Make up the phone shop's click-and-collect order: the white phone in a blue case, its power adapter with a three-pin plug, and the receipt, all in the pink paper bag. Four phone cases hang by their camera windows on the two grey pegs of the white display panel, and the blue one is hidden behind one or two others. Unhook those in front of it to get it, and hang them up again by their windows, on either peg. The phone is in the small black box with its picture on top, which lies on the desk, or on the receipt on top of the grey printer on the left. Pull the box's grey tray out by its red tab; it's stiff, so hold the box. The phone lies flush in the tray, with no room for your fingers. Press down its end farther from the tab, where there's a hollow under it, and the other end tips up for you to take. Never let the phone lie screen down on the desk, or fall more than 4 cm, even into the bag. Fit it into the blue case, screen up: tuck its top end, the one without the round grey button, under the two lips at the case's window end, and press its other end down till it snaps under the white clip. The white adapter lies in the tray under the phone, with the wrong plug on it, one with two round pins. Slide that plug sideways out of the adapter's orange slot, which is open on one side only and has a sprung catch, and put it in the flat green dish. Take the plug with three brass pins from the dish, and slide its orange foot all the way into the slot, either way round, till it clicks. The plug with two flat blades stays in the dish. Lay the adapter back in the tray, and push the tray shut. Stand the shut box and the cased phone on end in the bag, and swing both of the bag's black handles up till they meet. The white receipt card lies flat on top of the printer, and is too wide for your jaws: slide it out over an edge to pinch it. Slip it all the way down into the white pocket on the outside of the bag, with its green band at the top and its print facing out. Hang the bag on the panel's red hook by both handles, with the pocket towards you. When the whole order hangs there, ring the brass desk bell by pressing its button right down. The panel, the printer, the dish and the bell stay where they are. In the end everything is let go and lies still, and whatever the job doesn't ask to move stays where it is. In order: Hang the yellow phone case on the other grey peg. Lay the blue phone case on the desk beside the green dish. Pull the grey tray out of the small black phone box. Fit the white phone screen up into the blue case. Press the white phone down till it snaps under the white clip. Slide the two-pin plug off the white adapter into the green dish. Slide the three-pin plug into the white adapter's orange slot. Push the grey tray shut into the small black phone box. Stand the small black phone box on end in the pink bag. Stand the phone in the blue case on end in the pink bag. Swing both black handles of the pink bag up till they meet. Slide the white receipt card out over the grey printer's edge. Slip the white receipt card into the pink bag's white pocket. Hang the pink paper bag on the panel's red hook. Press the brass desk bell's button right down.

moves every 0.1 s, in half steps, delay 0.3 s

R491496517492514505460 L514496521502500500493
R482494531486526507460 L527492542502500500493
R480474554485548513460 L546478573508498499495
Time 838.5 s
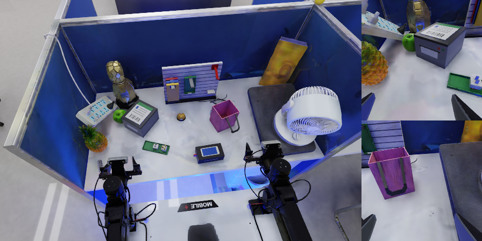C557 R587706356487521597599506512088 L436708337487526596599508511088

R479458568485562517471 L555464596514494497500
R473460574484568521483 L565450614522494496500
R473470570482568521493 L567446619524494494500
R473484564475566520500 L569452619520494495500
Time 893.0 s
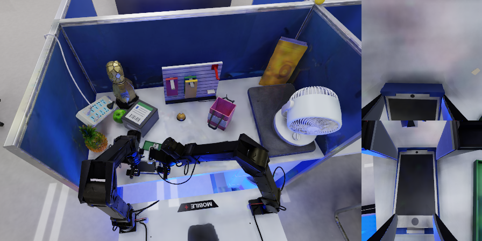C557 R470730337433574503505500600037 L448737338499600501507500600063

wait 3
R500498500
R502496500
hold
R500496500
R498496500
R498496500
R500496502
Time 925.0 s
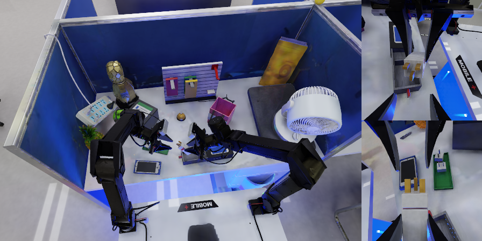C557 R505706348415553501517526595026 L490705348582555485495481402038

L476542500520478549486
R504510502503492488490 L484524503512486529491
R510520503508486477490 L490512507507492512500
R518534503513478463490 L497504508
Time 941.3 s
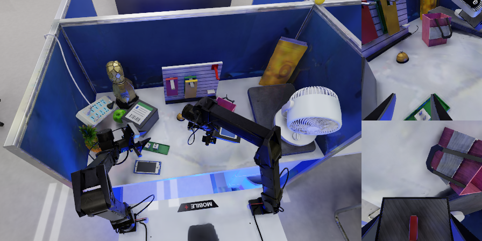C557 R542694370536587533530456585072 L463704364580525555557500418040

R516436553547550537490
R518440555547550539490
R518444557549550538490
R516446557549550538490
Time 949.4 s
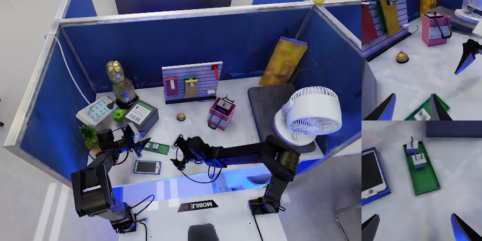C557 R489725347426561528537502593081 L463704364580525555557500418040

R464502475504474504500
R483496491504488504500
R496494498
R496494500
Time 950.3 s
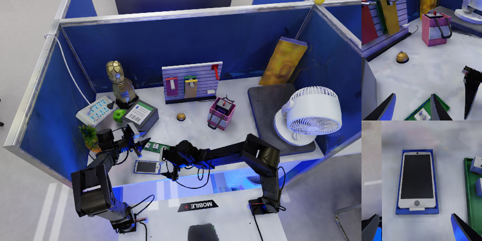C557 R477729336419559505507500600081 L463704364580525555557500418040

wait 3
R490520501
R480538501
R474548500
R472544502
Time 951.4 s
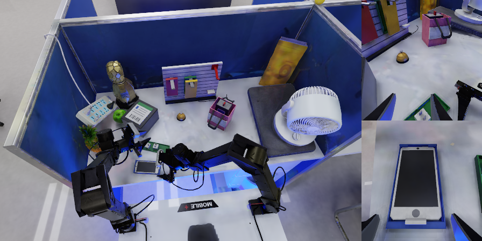C557 R472738336419559504505500600081 L463704364580525555557500418040

R500502502498502498460
R500502502498500498460
R502502500500500498460
R502502500500500498460
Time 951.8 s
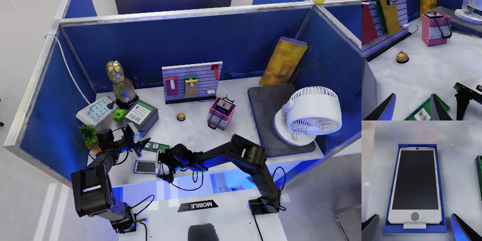C557 R472737337419558505505499600068 L463704364580525555557500418040

R502502500500500498460
R502502500500500498460
hold
hold
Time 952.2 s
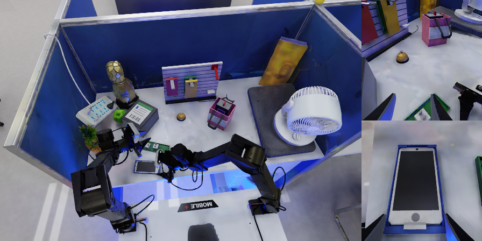C557 R472737337419558505505500600064 L463704364580525555557500418040

R504480500
R504456500
R513424509504498494490
R515396519510496493490
R545392543522488478490
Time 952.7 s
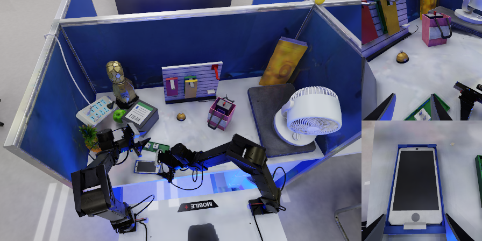C557 R473736336421561504506501600064 L463704364580525555557500418040

R575410561531484462490
R599428569536480449490
R605434566536478445490
R603432563536476443490
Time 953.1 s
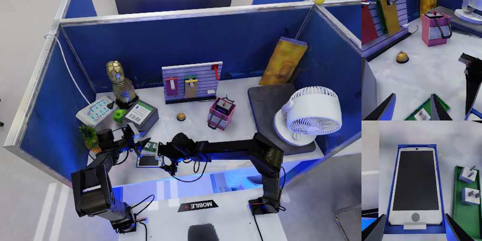C557 R481718343430571507501490600064 L463704364580525555557500418040

R603430565538478445490
R605430566538478445490
R605428568536478443490
R604426570536478443490
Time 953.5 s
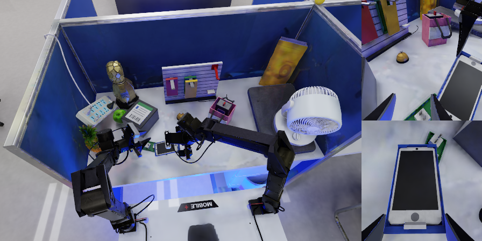C557 R500706357458589518482472594064 L463704364580525555557500418040

R606432570536478441490
R606434570536478441490
R606430572536478441490
R604426574536480441490
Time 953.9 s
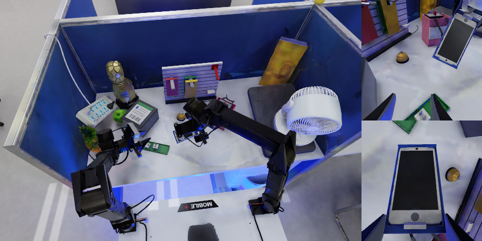C557 R519692370486593535459462583064 L463704364580525555557500418040

R604426574538480441490
R600428573538480443490
R598424573538480445490
R573458561531484458490
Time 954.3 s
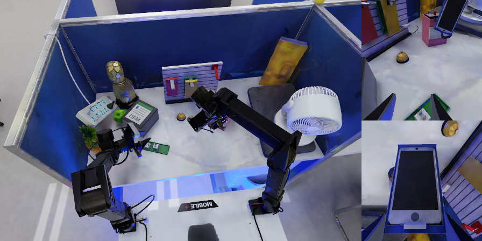C557 R538680383513584553436466569064 L463704364580525555557500418040

R552494546524490468490
R522504526515494483490
R507490516512498493490
R503478510510500499490
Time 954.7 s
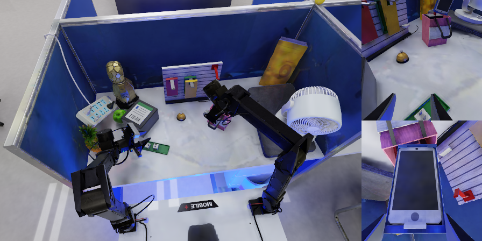C557 R553675393527568568421476556064 L463704364580525555557500418040

R504482506508502499490
R504484506508502499490
R504484506508502499490
R502488504
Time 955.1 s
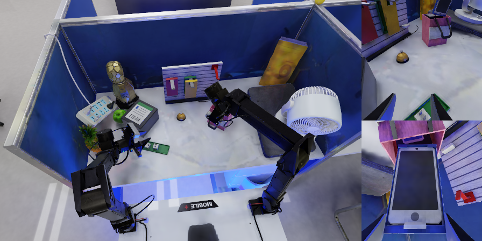C557 R553676394528566569419477554064 L463704364580525555557500418040

R502496502
hold
hold
hold
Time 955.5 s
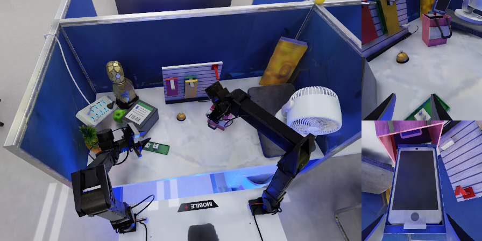C557 R554674395529564571420476554064 L463704364580525555557500418040

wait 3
R498520506494500498490
R497542512488500497490
R495570518480498497490
R496582520476498498490
R494586521476498498490
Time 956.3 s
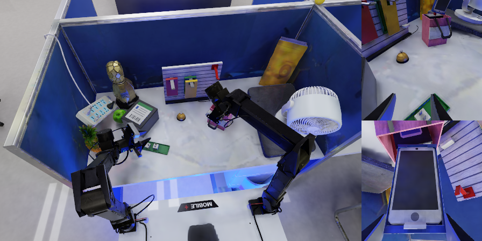C557 R554676396530565570419478555064 L463704364580525555557500418040

R494588521476498496490
R492582521476498498490
R493576519478498498490
R495562512482498499490
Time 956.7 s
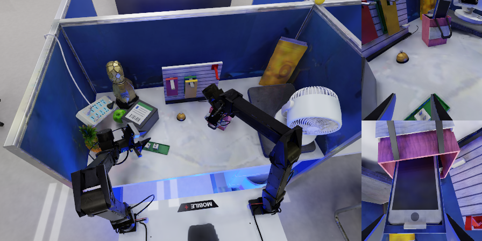C557 R554692400532573560419488557064 L463704364580525555557500418040

R497550510484498499490
R495542510486498499490
R495542508486498499490
R498530502488498499490
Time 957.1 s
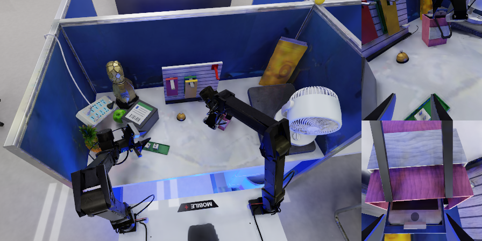C557 R554703403533579552419496558064 L463704364580525555557500418040

R500516496492498501490
R500506496
R500506496
R500506496
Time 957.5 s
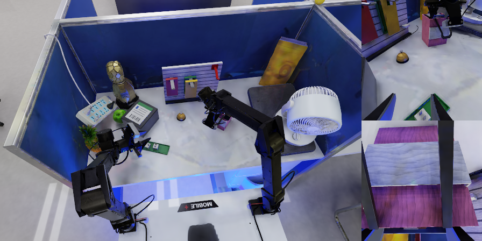C557 R553708404534581549418499558064 L463704364580525555557500418040

R498506496
R500506496
R500504496
R500502498
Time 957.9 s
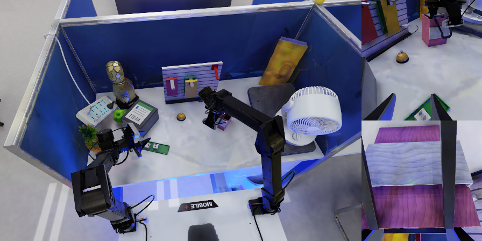C557 R553708404533581548418499558064 L463704364580525555557500418040

hold
hold
hold
hold
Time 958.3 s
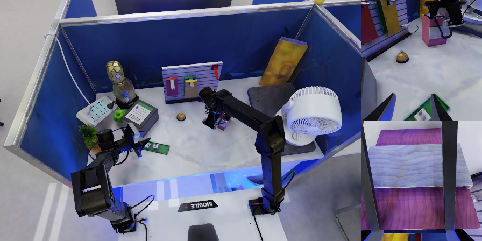C557 R553708404533582548418500557064 L463704364580525555557500418040

R500502500500500500514
R500500500500500500513
R500500500500500500511
hold
hold
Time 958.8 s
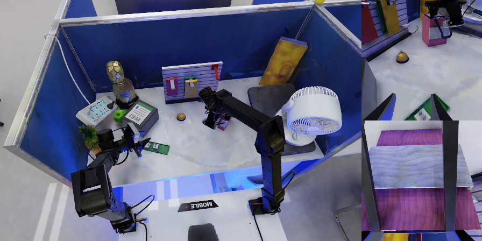C557 R553708404533582548418500557074 L463704364580525555557500418040

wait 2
R500480500
R500458498
R501446492501504508500
R505444482501506516500
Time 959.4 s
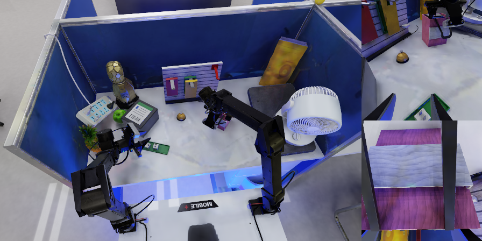C557 R553707404533582548418499557075 L463704364580525555557500418040

R504466468505514540500
R503488460508520558500
R499504460509524566500
R491506463509524570500
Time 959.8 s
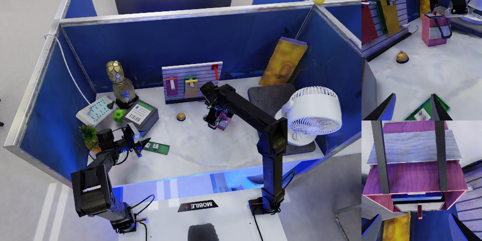C557 R554698401526584548420491560075 L463704364580525555557500418040

R491504463511526569460
R489502463511526571460
R489500465511524571460
R489498467511524571460
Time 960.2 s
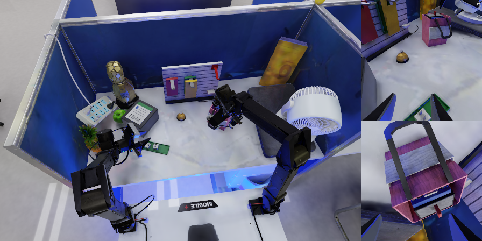C557 R556700392501587550441460570063 L463704364580525555557500418040

R490502471511522571469
R488506475511522571487
R487518485511518573500
R486524495512516575500
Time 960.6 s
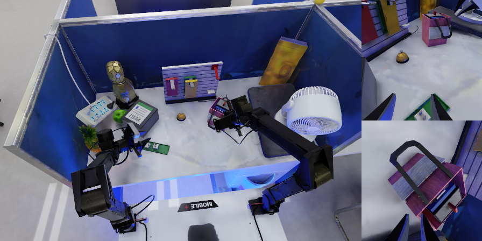C557 R557702384476578557473438574000 L463704364580525555557500418040

R485540511510512575500
R484548523512508575500
R484544529511502561500
R482532529512500549500
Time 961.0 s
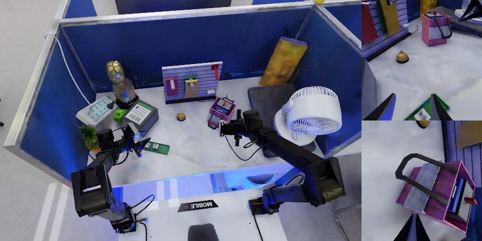C557 R557711382454561565511432572000 L463704364580525555557500418040

R484504521512498529500
R488490507507496516500
R492482503505496508500
R492492499502496506500
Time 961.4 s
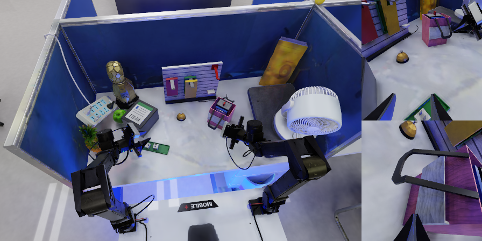C557 R556721386442544568533435569000 L463704364580525555557500418040

R494492498
R494492498
R496498498
hold
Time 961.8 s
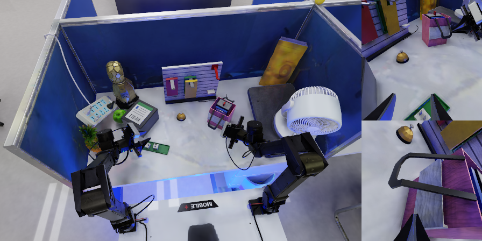C557 R555719387440541569533434568000 L463704364580525555557500418040

hold
hold
hold
R485500511
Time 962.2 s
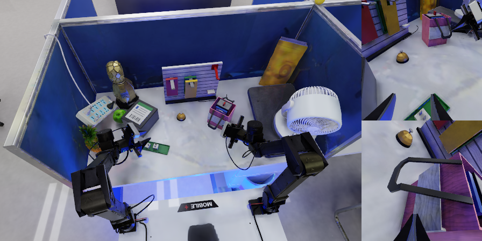C557 R554719387439540568533435568000 L463704364580525555557500418040

R470500522
R463480513500500500500
R465466495
R473444484
R481432481
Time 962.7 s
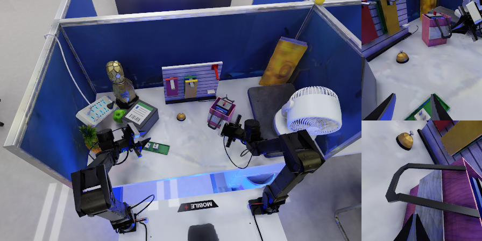C557 R550718389438540568533435569000 L463704364580525555557500418040

R494422496
R505426508
R522434526
R531442538
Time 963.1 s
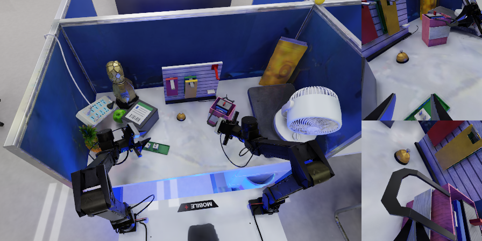C557 R545705386438539568533434568000 L463704364580525555557500418040

R538462551
R540478557
R540500555
R534508550
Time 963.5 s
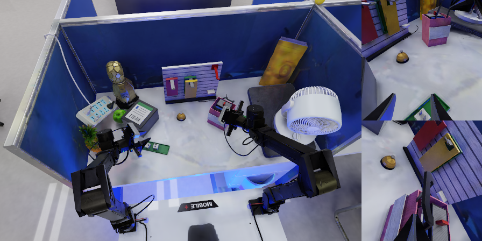C557 R550693394439539569535435568000 L463704364580525555557500418040

R518508529
R503500510
R521498488
R538496473
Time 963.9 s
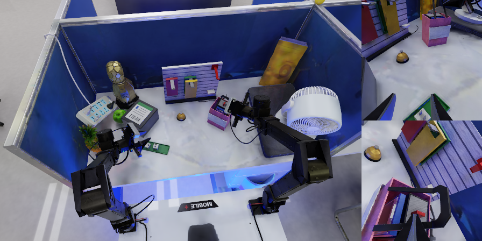C557 R556694402438540567534436569000 L463704364580525555557500418040

R556502496500500494500
R560510528497496492500
R561518560495494492500
R558520574493492492500
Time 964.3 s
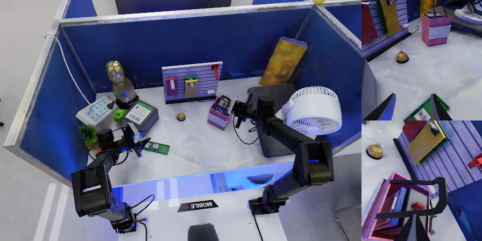C557 R562694400439540568534436569000 L463704364580525555557500418040

R545536569495490492500
R534552558496488494500
R514570533498486496500
R501576516500486498500
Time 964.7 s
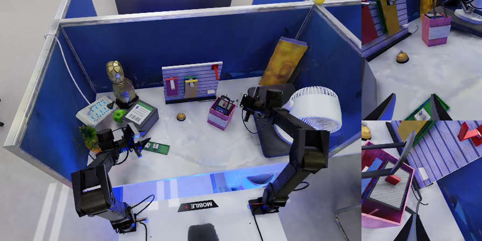C557 R574698414439545565530437571000 L463704364580525555557500418040

R493572509502484498500
R490570507504484498500
R477542516504478500500
R464510525504474500500
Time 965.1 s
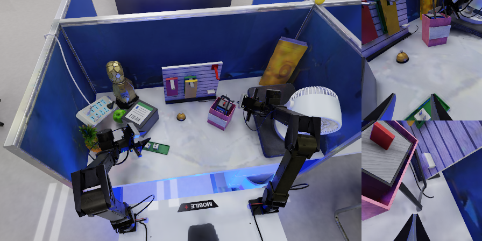C557 R576713419435547559524439575000 L463704364580525555557500418040

R478474532504488500500
R496458532500504500500
R510438529500520500500
R512426525498528500500
